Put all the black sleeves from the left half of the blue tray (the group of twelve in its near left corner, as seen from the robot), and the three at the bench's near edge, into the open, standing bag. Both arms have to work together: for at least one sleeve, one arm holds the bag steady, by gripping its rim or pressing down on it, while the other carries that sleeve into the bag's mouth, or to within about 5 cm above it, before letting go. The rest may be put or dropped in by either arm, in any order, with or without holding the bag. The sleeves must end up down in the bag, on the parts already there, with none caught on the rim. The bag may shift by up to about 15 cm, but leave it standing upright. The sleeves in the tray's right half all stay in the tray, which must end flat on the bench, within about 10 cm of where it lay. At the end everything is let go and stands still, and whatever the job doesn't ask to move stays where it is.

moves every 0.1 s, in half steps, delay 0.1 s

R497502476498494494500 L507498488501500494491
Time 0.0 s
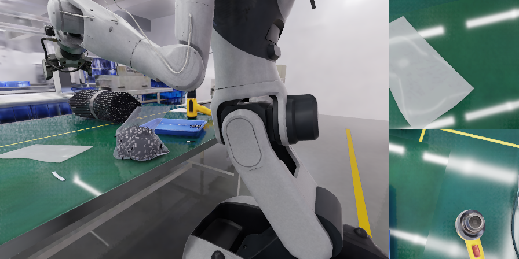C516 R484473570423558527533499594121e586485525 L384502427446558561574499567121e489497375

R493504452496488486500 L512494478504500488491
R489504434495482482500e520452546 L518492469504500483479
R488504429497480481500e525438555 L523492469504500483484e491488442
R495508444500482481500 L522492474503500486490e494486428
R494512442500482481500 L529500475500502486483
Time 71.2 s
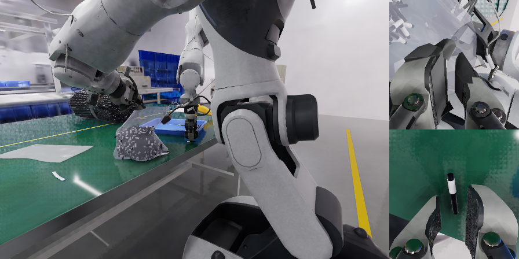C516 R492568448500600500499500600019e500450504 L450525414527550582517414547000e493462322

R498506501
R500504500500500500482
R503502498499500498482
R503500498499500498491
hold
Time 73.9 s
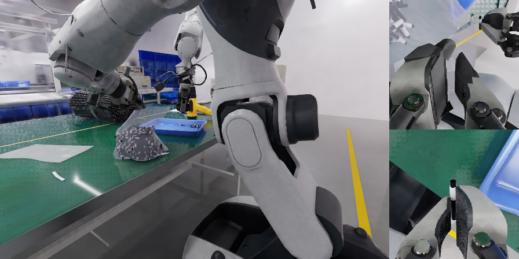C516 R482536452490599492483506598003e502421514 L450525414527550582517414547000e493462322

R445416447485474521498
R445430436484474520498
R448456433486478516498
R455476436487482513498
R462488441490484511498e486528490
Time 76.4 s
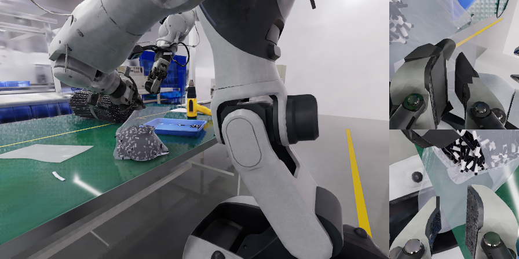C516 R458515422473588461446520582018e500419510 L450525414527550582517414547000e493462322

hold
hold
hold
R517500523502500499500
R535504547
R544508562507500496500
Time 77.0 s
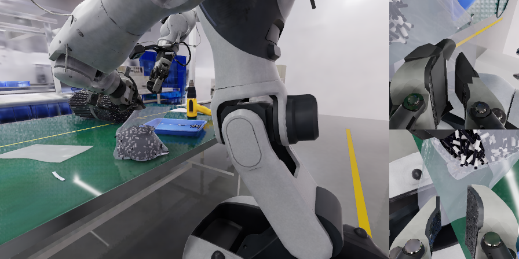C516 R461515425474588461446520582018e501420513 L450525414527550582517414547000e493462322

R545512564510500494500
R540510555510498496500e521496537
R543514556510498496500e522500538
R549518554509498492500
R548520550509498492500
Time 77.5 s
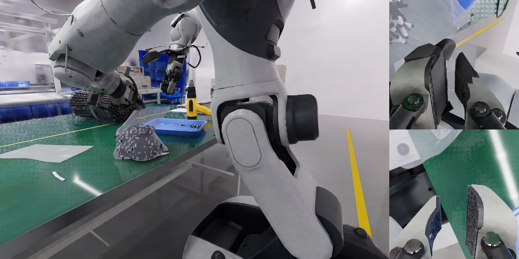C516 R470517437477592467446516582018e506417521 L450525414527550582517414547000e493462322

R544518550510498496500
R549522552510498496500
R546522549508498495500e519504526
R544524548510498494500e518510524
R549528547510500494500
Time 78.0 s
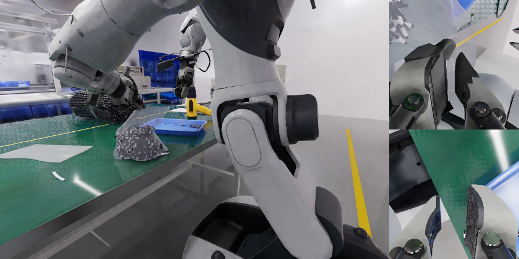C516 R483523450483595474444512582018e511416527 L450525414527550582517414547000e493462322

R550528542509498492500
R550530542508498495500
R551534543510498494500
R550532542510498494500
R548536538508498495500e509520513
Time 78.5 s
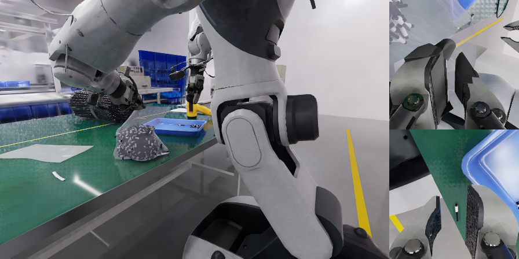C516 R495530461489598482443508582018e513417530 L450525414527550582517414547000e493462322

R552540538508500495500e507528515
R552540533509500492500
R550540530509498492500
R550546530510498494500
R550546527510498494500
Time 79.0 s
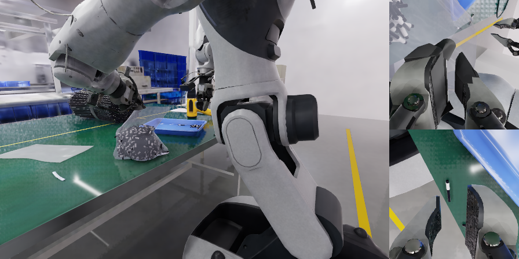C516 R506540469493599490443504582018e514422532 L450525414527550582517414547000e493462322

R550548523509498492500
R546550520507498493500e493546497
R542550518508498495500e495546496
R530532510505500497500
R522526505503500498500
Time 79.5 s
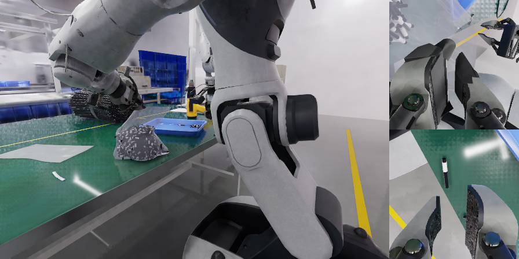C516 R517551475498600497442501582018e512431531 L450525414527550582517414547000e493462322

R518528505
R519530504503498498500
R517524504
R511518502
R509516504
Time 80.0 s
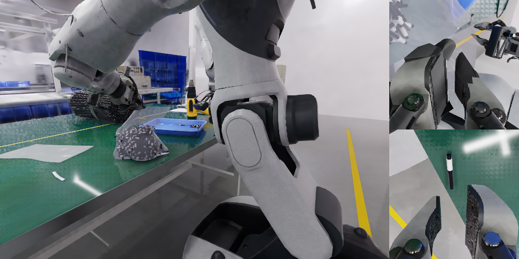C516 R521557476499600499442500581019e511437530 L450525414527550582517414547000e493462322

R507514503
R507512503502500499500
R507512503e491504489
R508512502e490504488
R507510503
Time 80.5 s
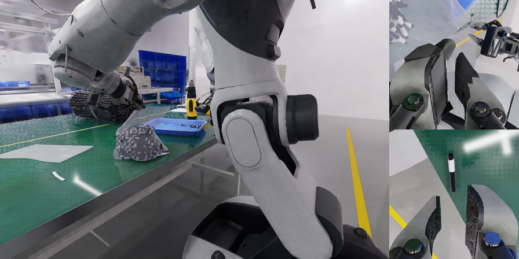C516 R523560476499600499442500582019e511439529 L450525414527550582517414547000e493462322

R504504502
hold
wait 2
R499520498
R498538497
R501536497
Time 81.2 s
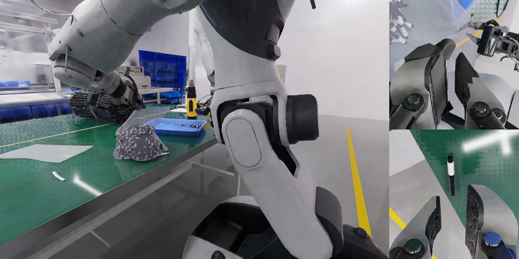C516 R523563476499600500442500582019e510440528 L450525414527550582517414547000e493462322

R502526499
R502516499
R501512497
R501508497
R500506500
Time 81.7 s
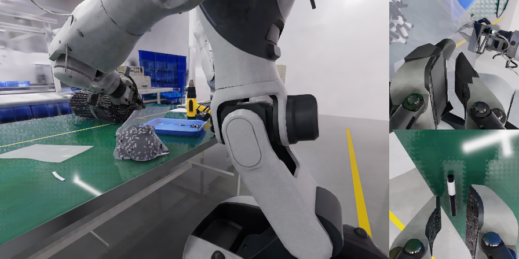C516 R523568476500600500442500582019e510445526 L450525414527550582517414547000e493462322

R500504500502500499482
R500502500502500499482
R501502497500500500491
hold
hold
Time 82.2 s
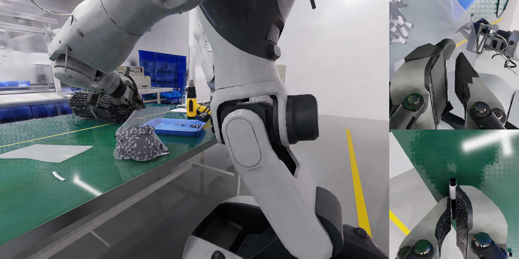C516 R523568476500600500442500582003e510445526 L450525414527550582517414547000e493462322

hold
R498486501
R497474502
R481436515
R466406524
R470432519
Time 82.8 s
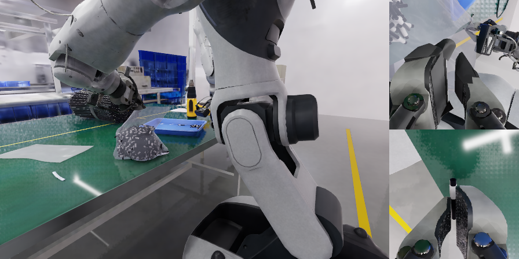C516 R522560477501600500442500581003e510440527 L450525414527550582517414547000e493462322

R485474510
hold
hold
hold
R481470496497500499498
R460440490496500500498
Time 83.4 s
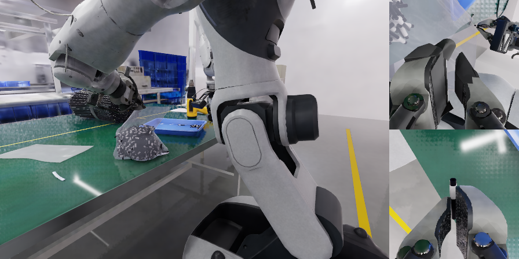C516 R519554479500600500442500582003e511430530 L450525414527550582517414547000e493462322

R433422476491500508498
R426418466486502511498
R424422458486502511498
R423428454486502511498
R424436444486502511498e512492511
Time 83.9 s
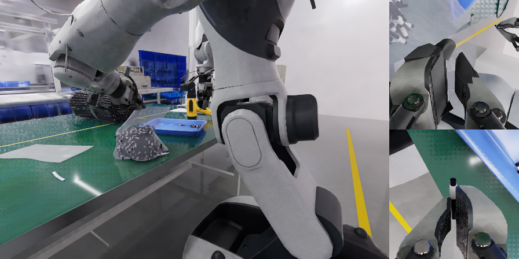C516 R504536471496599490443506582003e514417532 L450525414527550582517414547000e493462322

R423442442486504511498e508504509
R435456442488504510498
R445466447488502508498
R456474452490502506498
R453476452490502506498
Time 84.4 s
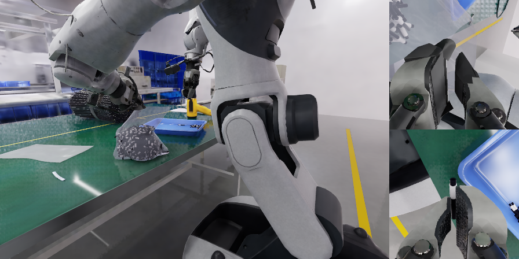C516 R488524458487597480444510582003e514417532 L450525414527550582517414547000e493462322

R452480447492502505498
R453482449492500505498e481526486
R456486445492500505498e481534486
R452488443490504506498
R455488444490502506498
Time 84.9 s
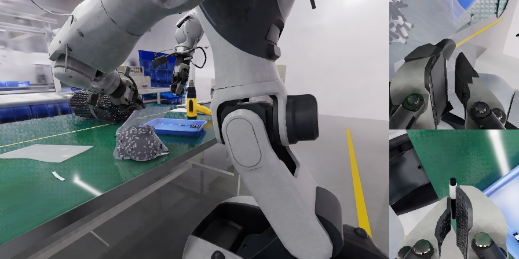C516 R477519446482595473445513582003e510421528 L450525414527550582517414547000e493462322

R455494444490502506498
R452498440489502505498
R458502441490502504498
R458508441492502505498
R457514440490502506498e480550468
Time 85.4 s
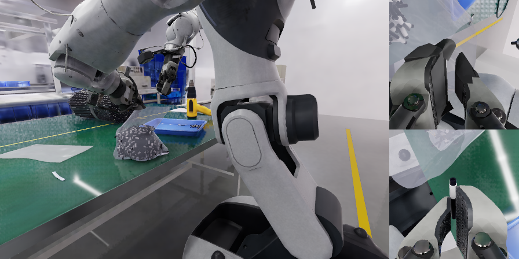C516 R465518433477591466446517583003e505427521 L450525414527550582517414547000e493462322

R459514443490502506498e483552470
R469518451494502502498
R473518458
R483514470
R495508484
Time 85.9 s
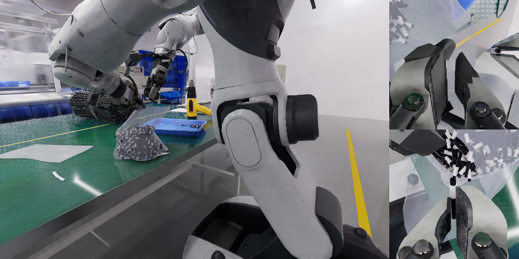C516 R456521422473589462447519583003e501435514 L450525414527550582517414547000e493462322

R501504494
R502502499500498500517
R502502499500498500517
R500502500500500500513
hold
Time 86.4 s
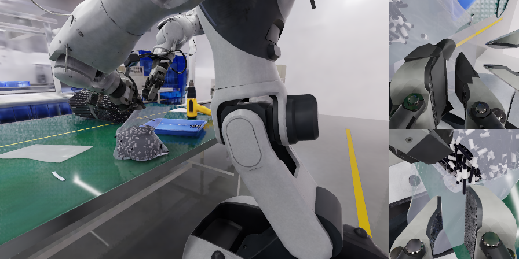C516 R456522421474588462446520582018e500435512 L450525414527550582517414547000e493462322

hold
hold
hold
R506472510
R515444519
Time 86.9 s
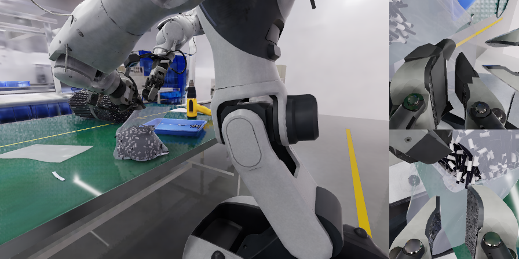C516 R456522421474589462447520582019e500435513 L450525414527550582517414547000e493462322

R507454515e513484527
R498480508e506500513
hold
hold
hold
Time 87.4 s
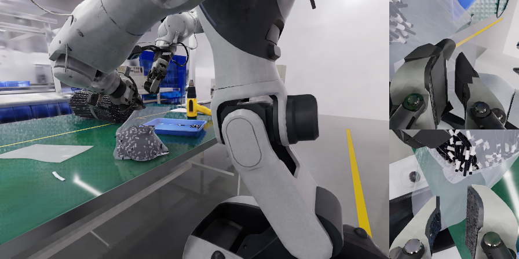C516 R457515424473589462447519582019e502433516 L450525414527550582517414547000e493462322

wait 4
R518502521
R535504544500496500500
R541508561505484497500
R541508564510474496500
R529506553509480499500
R531508552509480499500e525490532
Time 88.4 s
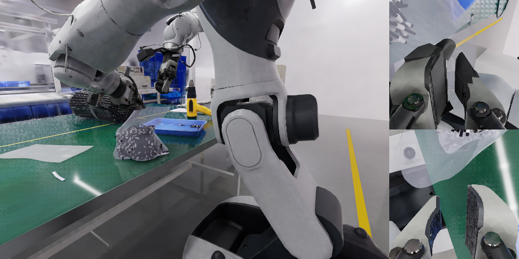C516 R466516434480590461437519575019e507429525 L450525414527550582517414547000e493462322

R540512555508474497500e527492535
R533512548507480496500
R534514550509480499500
R539514554509474499500
R536512548508480497500
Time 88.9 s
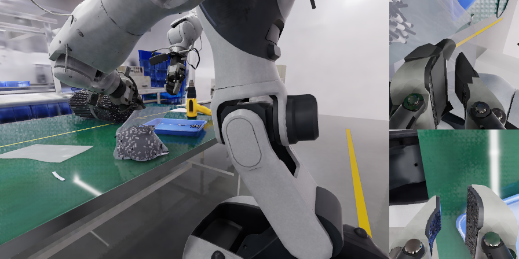C516 R476519445490593463423516561019e512426531 L450525414527550582517414547000e493462322

R534514550509480499500
R542518551510474501500
R536516546509478499500e523500521
R536516546509478499500e524504523
R543520549507476500500
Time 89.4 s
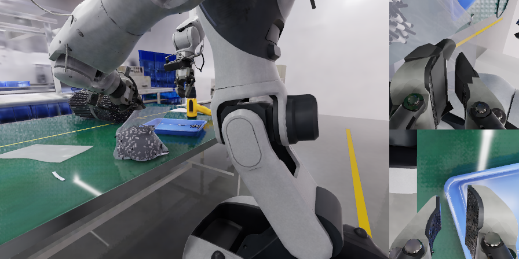C516 R485523456498595469412512545019e517422536 L450525414527550582517414547000e493462322

R540518544507480500500
R538518545510480501500
R542520547510474501500
R540520541507478500500
R539522542508480502500e523506518
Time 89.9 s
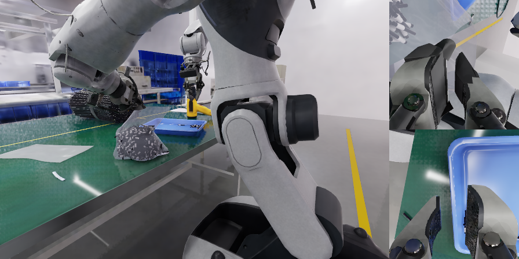C516 R496528467503597476404510526019e522421540 L450525414527550582517414547000e493462322

R544526548508474502500e526510522
R544522539506478498500
R542524537507480500500
R546528542509476504500
R542526537508478502500
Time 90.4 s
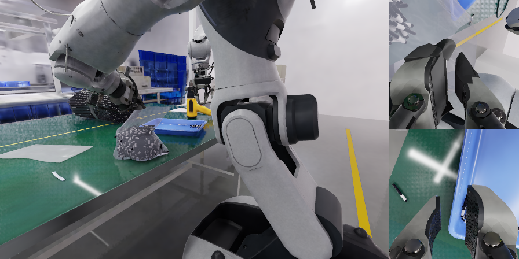C516 R505534477505599484400506506019e527422543 L450525414527550582517414547000e493462322

R541528535506478501500
R545534540507474503500e521516515
R544530536508480502500e521518515
R547532529507480500500
R549538533507474503500
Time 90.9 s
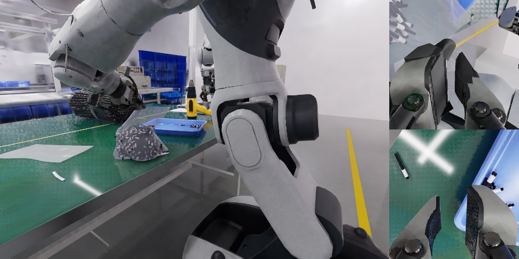C516 R515541486504600492401503485019e530425546 L450525414527550582517414547000e493462322

R547536529506478501500
R549540525506480501500
R544544524505478504500
R546542520506478501500
R527524513503488501500
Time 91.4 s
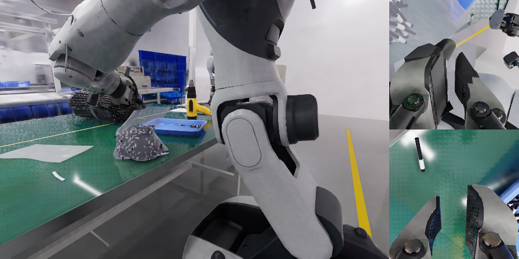C516 R525551492501600498406500465019e531429546 L450525414527550582517414547000e493462322

R520522509503494501500e507520503
R517524508
R521526508502496499500
R516522506
R513518506
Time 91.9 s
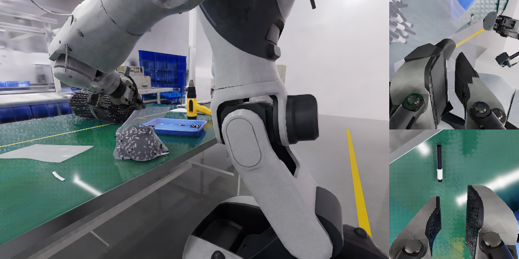C516 R530556494500600500409500460019e532434547 L450525414527550582517414547000e493462322

R510514505500496500500
R508512505
R508512505
R509512504501498502500
R509512504
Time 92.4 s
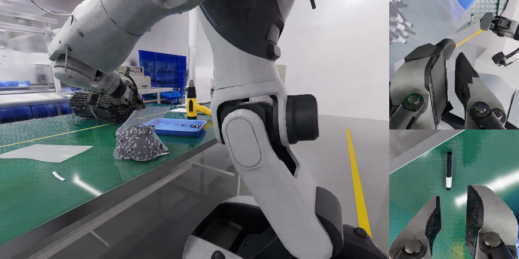C516 R532559495500600500409500458019e532436547 L450525414527550582517414547000e493462322

R507508503
R502504503
hold
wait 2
R498520501
R498538501
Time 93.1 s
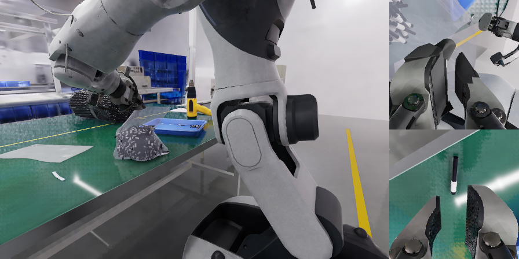C516 R533561496499600500409500458019e532438546 L450525414527550582517414547000e493462322

R501536497
R501526497
R498516497
R499510498
R498506497
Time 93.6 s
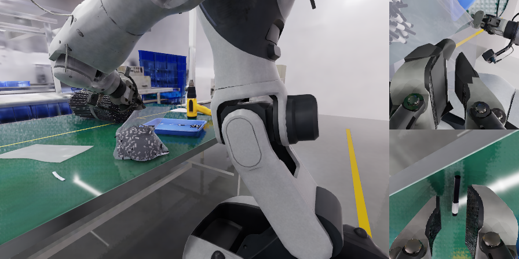C516 R533568496500600500409500457019e531443545 L450525414527550582517414547000e493462322

R499506498
R496504498500498500482
R496502498500498500482
R497500499500500500491
hold
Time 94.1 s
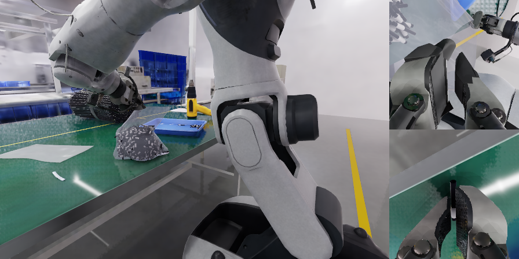C516 R533568496500600500410500457003e530444544 L450525414527550582517414547000e493462322

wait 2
R498488501
R497474502
R480436513
R466406524
R471434521e528436518
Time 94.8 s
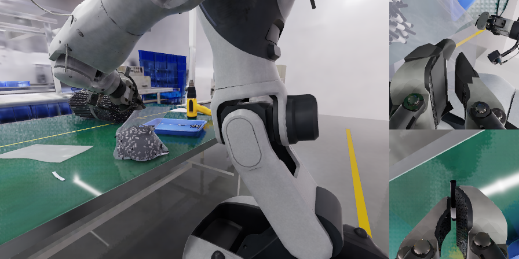C516 R531560496501600500410501457003e531438546 L450525414527550582517414547000e493462322

R486476511e519478512
R499496503
hold
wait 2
R480472494500504500498
R460444485499508498498
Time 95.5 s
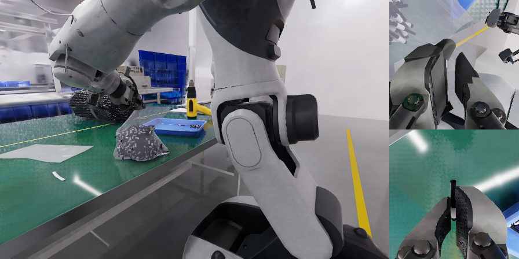C516 R529554498501600500409501458003e534430548 L450525414527550582517414547000e493462322

R440430472493520497498
R434430464492530495498
R432436453491536496498
R433442448491534496498e492492495
R439454449492530498498e487500494
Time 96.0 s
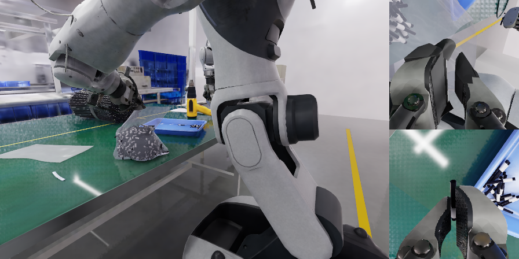C516 R516538489506600493402505480003e534422547 L450525414527550582517414547000e493462322

R446462449492528498498
R460474456492522498498
R459476458492522498498
R457474451492526495498
R459476455494522499498
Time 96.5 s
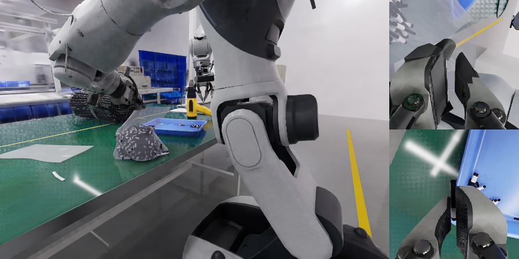C516 R505529478506599485400507505003e530422545 L450525414527550582517414547000e493462322

R461480454493522500498e483520492
R461480446492526498498e483526492
R464482452492522498498
R465482449490522499498
R460482445490526499498
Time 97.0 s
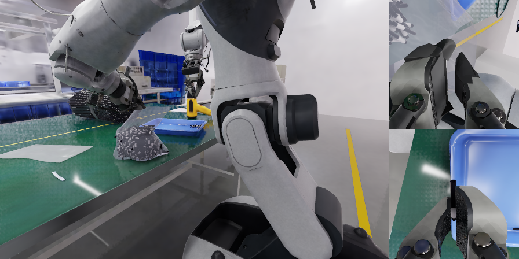C516 R496524468504598478403509523003e525425543 L450525414527550582517414547000e493462322

R465486449492522498498
R465488449493522500498
R462488444491526501498
R467488448491522501498e480536484
R466490446490522499498e479540482
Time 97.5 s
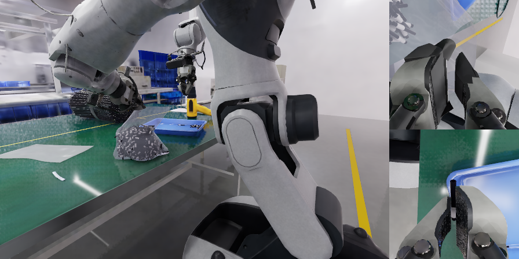C516 R485520454497595470412512545003e519429538 L450525414527550582517414547000e493462322

R461492439490526499498
R467494445491522501498
R469496444491520501498
R462498441491526501498
R467498445491522501498e480540472
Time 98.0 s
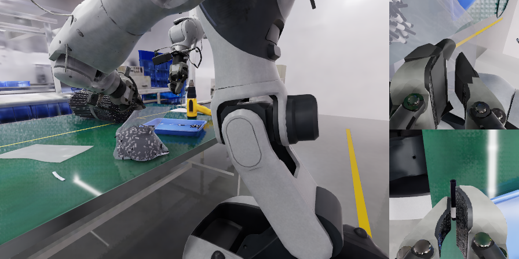C516 R476518442489593465423515563003e514436533 L450525414527550582517414547000e493462322

R469500444491522501498e481546470
R464504440491526501498
R469504444492522503498
R470508446492520503498
R463514443492524503498
